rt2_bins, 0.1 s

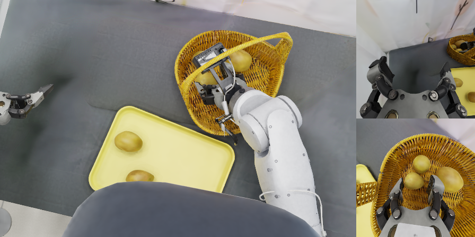R 461 0 52, 44 53 -72, 71 -70 -8, 65. L 350 357 229, 93 -23 -28, -24 -97 0, 121. Camera 191 13 1034, 16 4 -99, 23 -97 0

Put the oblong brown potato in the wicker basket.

0 122 118 136 132 126 133 119 128 128 128 128 128 128 0
